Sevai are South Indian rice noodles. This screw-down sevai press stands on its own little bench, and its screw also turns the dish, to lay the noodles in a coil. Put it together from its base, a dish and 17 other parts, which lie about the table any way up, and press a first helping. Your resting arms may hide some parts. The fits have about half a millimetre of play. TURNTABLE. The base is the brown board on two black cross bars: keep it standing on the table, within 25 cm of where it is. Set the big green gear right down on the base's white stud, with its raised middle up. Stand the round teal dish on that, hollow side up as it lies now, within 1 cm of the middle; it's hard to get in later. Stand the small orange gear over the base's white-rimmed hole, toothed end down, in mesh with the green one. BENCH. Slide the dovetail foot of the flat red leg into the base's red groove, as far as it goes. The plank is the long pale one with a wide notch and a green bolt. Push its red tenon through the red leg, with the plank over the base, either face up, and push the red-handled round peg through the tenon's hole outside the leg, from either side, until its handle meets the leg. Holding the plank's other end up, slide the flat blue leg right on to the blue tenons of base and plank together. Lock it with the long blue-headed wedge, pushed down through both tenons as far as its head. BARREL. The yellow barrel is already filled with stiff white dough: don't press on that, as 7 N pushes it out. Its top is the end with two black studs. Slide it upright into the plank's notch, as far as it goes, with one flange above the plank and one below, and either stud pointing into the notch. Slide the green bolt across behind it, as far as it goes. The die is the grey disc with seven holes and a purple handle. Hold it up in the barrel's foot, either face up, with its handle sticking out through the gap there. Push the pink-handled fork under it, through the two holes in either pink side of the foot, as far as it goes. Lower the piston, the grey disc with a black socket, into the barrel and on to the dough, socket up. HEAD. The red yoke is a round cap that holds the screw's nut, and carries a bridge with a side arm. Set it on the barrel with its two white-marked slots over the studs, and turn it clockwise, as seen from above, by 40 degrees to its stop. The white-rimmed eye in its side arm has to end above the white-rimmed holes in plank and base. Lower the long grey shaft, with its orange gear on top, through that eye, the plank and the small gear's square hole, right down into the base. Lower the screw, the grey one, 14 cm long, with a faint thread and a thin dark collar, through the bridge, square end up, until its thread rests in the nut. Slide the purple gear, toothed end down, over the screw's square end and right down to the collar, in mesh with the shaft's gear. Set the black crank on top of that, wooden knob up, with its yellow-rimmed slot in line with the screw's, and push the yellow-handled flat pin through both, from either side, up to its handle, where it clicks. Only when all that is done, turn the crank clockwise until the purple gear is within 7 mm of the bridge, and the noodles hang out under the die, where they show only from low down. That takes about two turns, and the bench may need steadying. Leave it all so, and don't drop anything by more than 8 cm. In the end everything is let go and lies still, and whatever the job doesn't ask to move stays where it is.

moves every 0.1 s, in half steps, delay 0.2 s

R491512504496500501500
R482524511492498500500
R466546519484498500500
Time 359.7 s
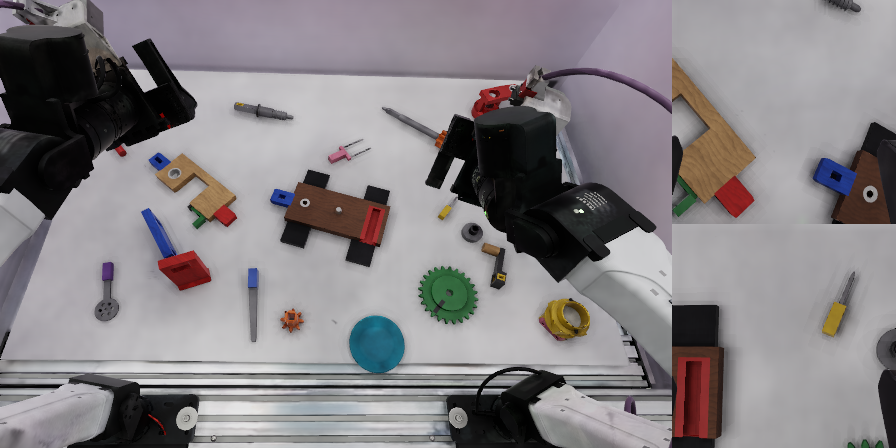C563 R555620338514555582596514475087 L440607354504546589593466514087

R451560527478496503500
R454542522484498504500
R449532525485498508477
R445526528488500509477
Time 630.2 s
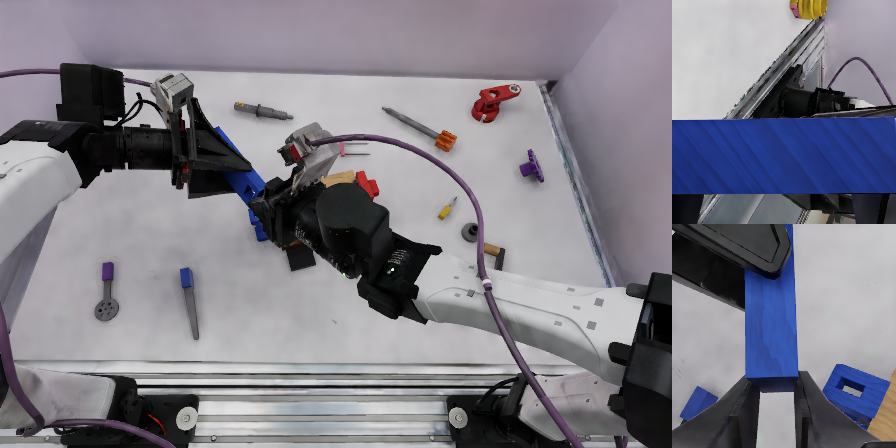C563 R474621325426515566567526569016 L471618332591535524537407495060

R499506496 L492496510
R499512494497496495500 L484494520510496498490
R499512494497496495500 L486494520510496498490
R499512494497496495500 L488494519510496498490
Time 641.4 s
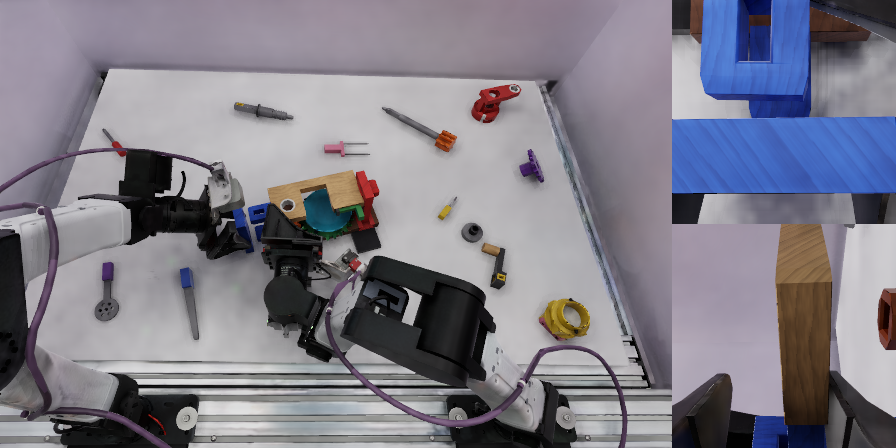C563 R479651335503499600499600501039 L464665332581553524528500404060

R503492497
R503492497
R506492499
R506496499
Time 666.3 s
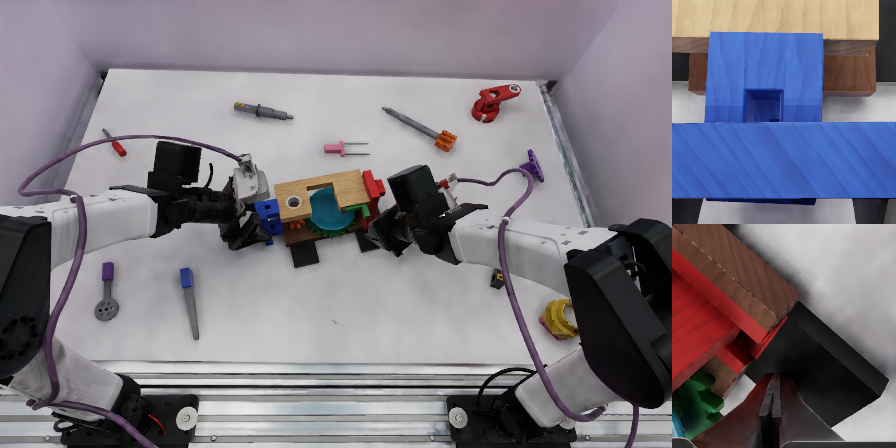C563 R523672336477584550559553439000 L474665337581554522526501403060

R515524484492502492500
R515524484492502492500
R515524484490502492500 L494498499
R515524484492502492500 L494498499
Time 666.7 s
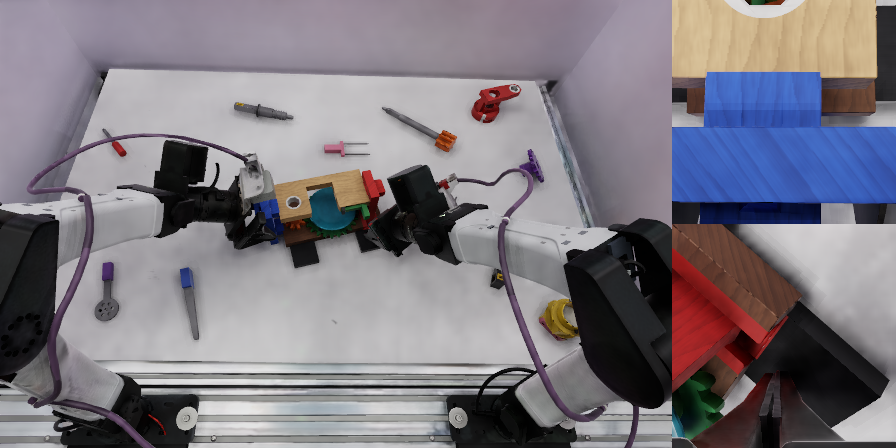C563 R523672336477584550559553439000 L476665337582553521525501403060

R515524484492502492500 L494498499
R515524484492502492500 L494498499
R515524484490502492500 L494498499
R515524484492502492500 L496498499
R515524484490502492500 L496498499
R515524484492502492500 L498498499
R515524484492502492500 L502498500
R517524484490502492500 L511500501499500502490
R517526484490502492500 L515500502
R514524482490502492500 L516500506
R516524482490502492500 L520498507
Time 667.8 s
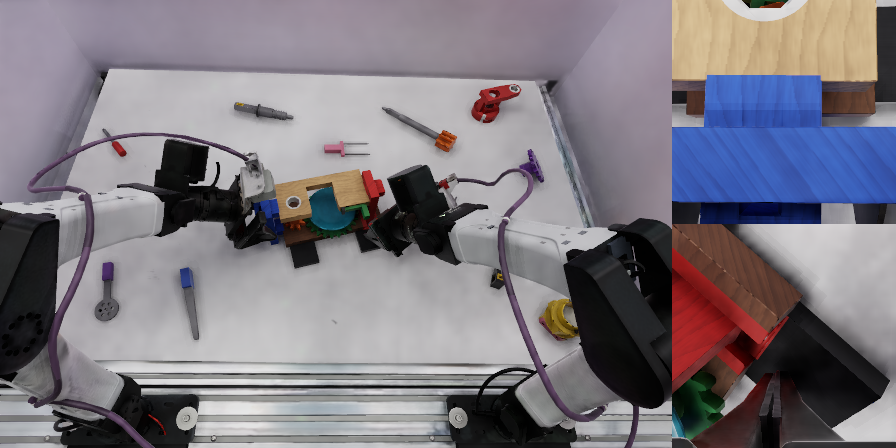C563 R523672336477584550559553439000 L476665337582554521524500403060

R514524482490502492500 L525498508500500502490
R515524484490502492500 L523498509
R515524484490502492500 L518498508
R514524482490502492500 L514498505
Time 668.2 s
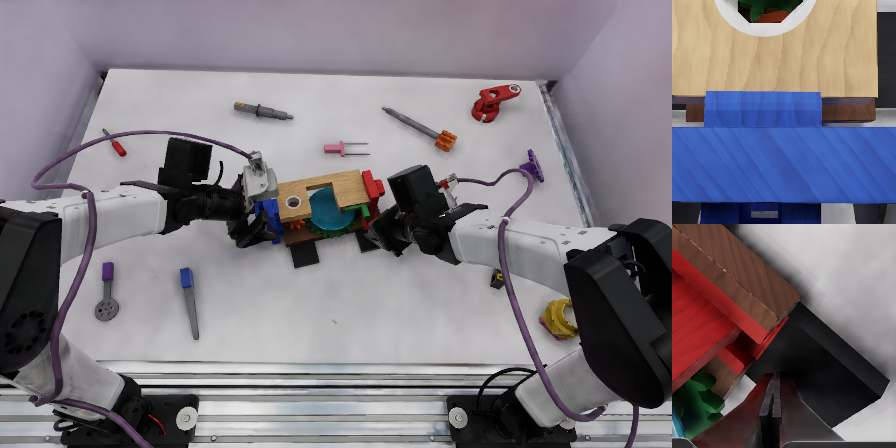C563 R523672336477584550559553439000 L477665337581555520524500403060

R517524484490502492500 L512498505
R515524484490502492500 L512498505
R514524482490502492500 L512498505
R514524482490502492500 L510498506
R515524484490502492500 L509498504
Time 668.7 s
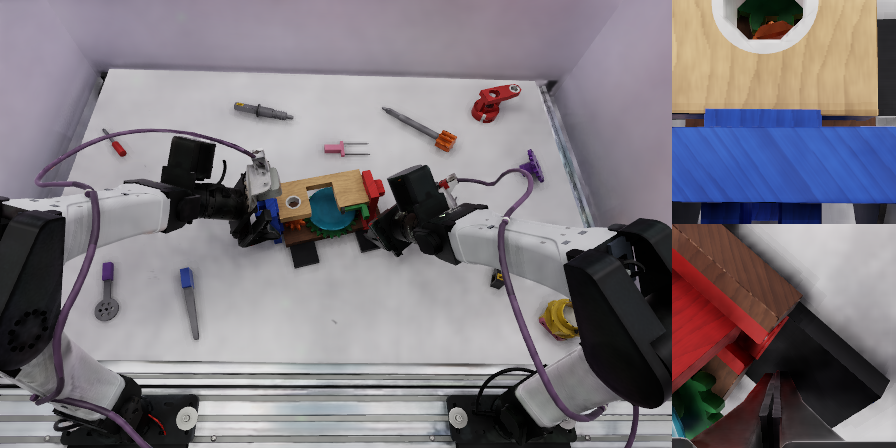C563 R523672336477584550559553439000 L478665338581555520524500403060

R514524482490502492500 L505498505
R514524482490502492500 L503498503
R517524484490502492500 L503498503
R515524484490502492500 L503498503
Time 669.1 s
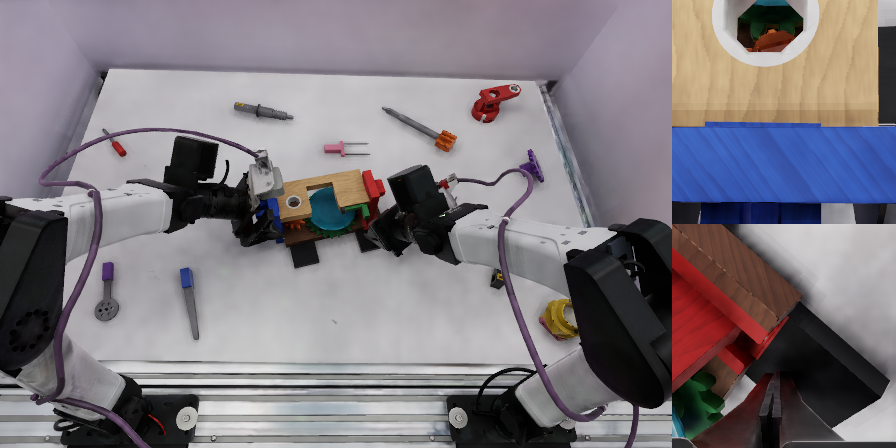C563 R523672336477584550559553439000 L479665338581555520525499403060

R515524484490502492500 L503498503
R514524482490502492500 L503498503
R515524484490502492500 L503498503
R517524484490502492500 L503498503
R514524482490502492500
R514524482490502492500
R513506486492502494500
R510490489495500495500
R508472492495500495500
R505454495497500497500
R508440490501502498500
R509430485506502499500
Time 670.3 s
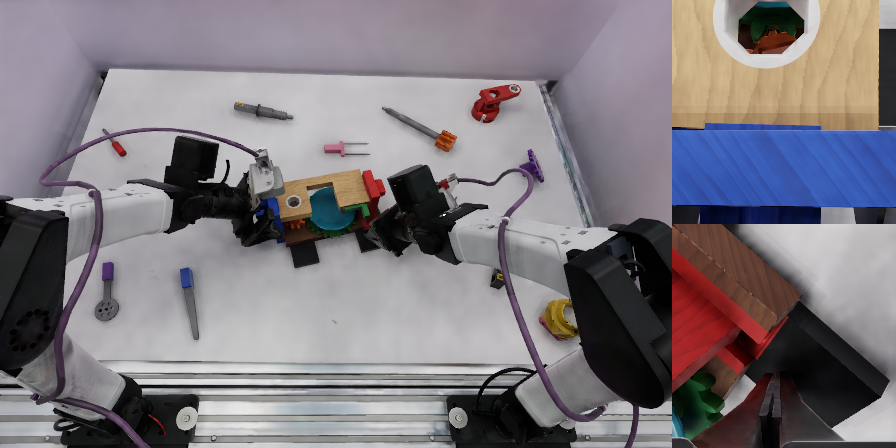C563 R523672336477584549560552439000 L479665338581555520525499403060

R512424481518506498500
R517424477526510496500
R522434466535518491500
R524440465541524490500
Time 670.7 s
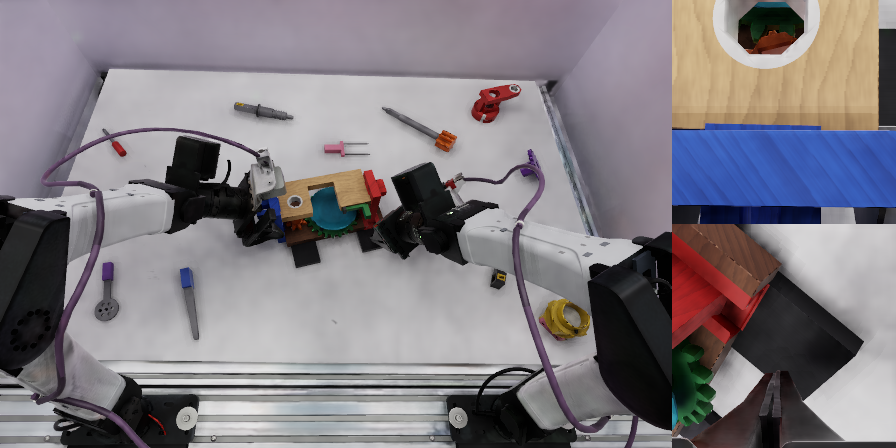C563 R526669332481585548561549438000 L480665338581555520525500403060

R520446483550532492500
R514446505558536494500
R498448533564538501500
R488450550565540507500
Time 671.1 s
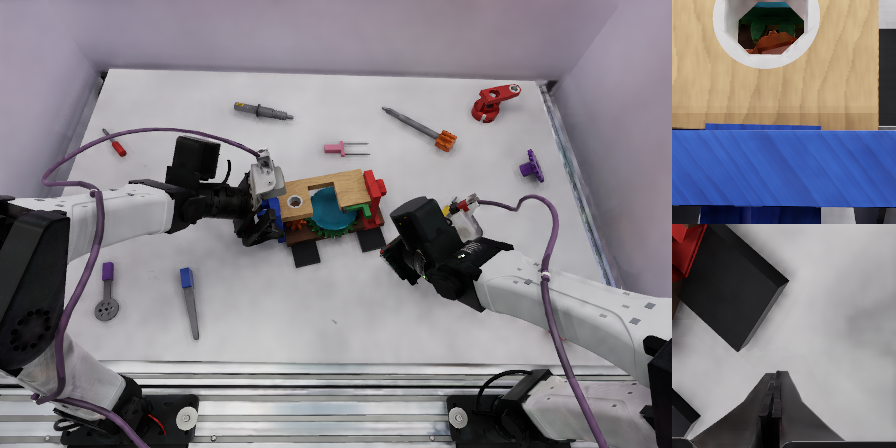C563 R530667322491580559564550442000 L480665338581555520525500403060

R480450563563538513500
R475454566559536514500
R472460571551530516500
R470460571546526520500
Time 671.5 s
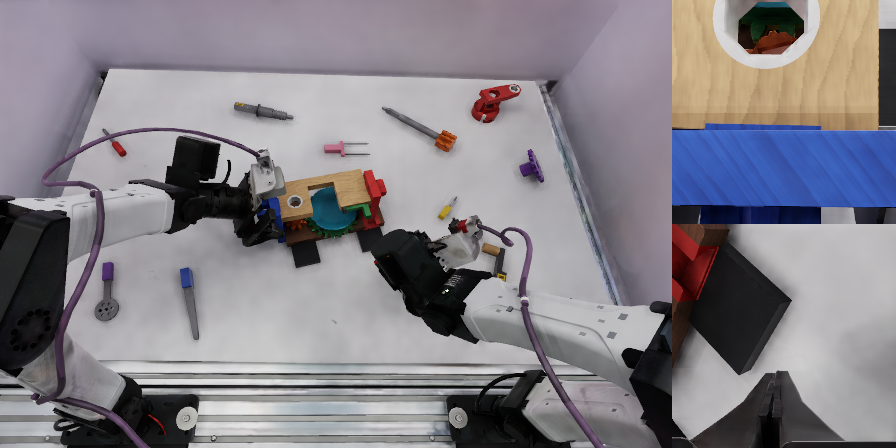C563 R530669323503566575561558447000 L480665338581555520525500403060

R471458567540522521500
R476454560534516520500
R500500500500500500500
R500500500500500500500
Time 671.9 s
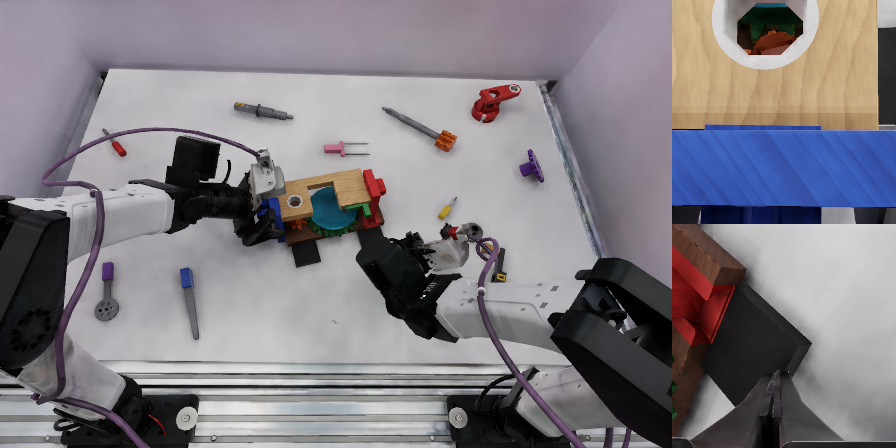C563 R529671329510556582558564449000 L480665338581555521525500403060

R501500496
R499500496
hold
R500500498498500500500
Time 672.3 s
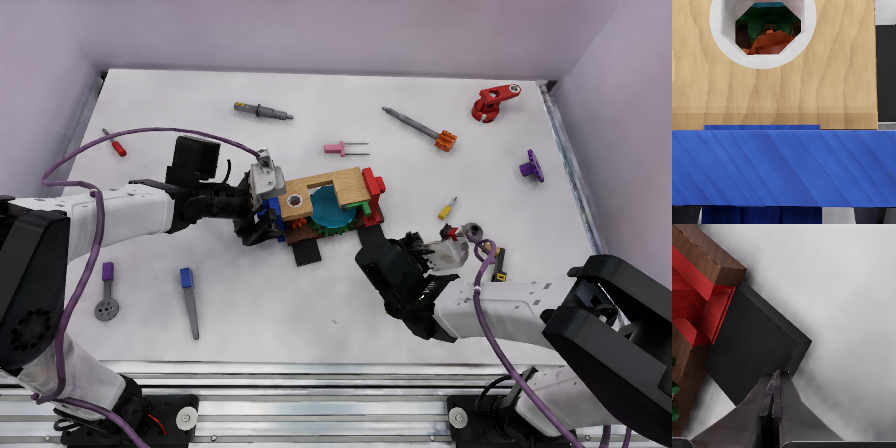C563 R529671330511554583557565450000 L480665339581555521525500403060

R500500500
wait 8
R500484500
R500470500
R497460505503500503500
R485446514513502509500
R472438528521504518500
R465440535526506520500
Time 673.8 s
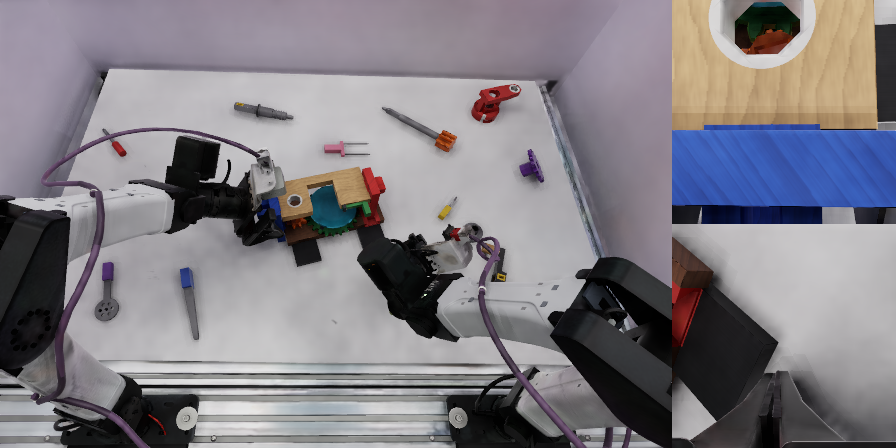C563 R532673328513558580560560447000 L480665339581555521525501403060

R463438542529508524500
R458436547534508529500
R462444557531508525500
R469452559529508524500
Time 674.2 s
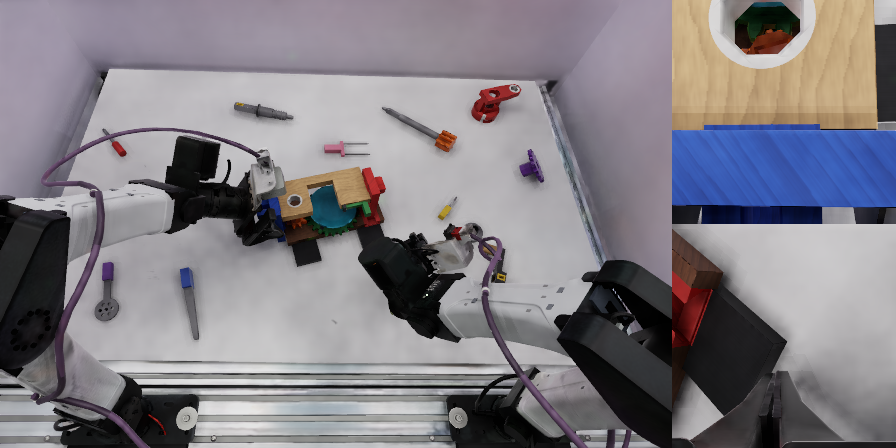C563 R531672328512557581559562448000 L480665339581555521525501403060

R475456558525508519500
R476454553523508519500
R478456553523506517500
R478460553520506516500 L505500495
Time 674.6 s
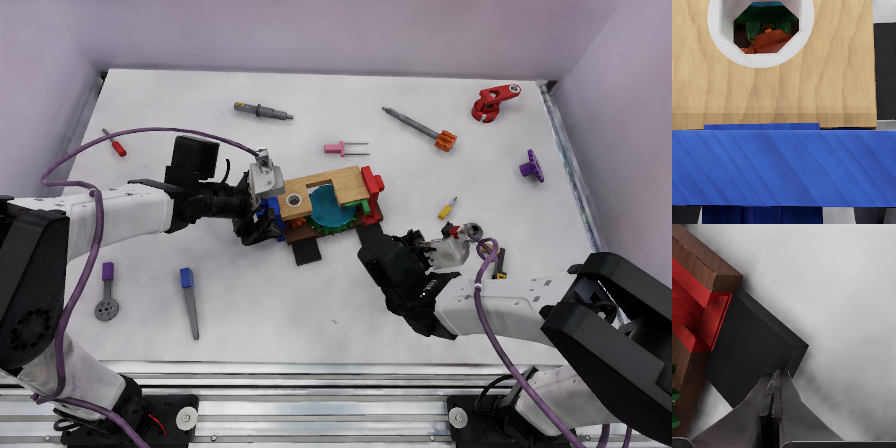C563 R530671331511554583556566450000 L479665339581555521525500403060

R480462552520506516500 L504500493
R480464554520506516500 L506500492
R480466554518504516500 L508500490
R482468552518504514500 L508500490500506500490
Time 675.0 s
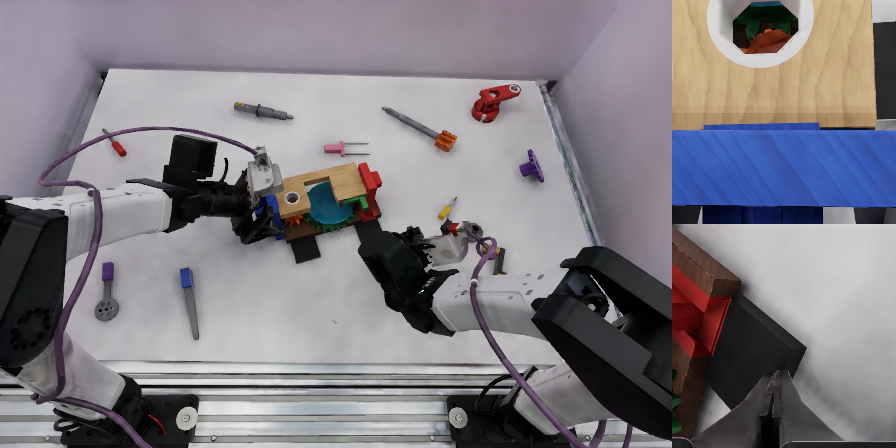C563 R529671333511553584555567450000 L478665340580555523527500404060

R481468548515504513500 L509500487500508500490
R500500500500500500500 L509500487500508500490
R500500500 L509500487500508500490
R500496490 L509500487502508500490
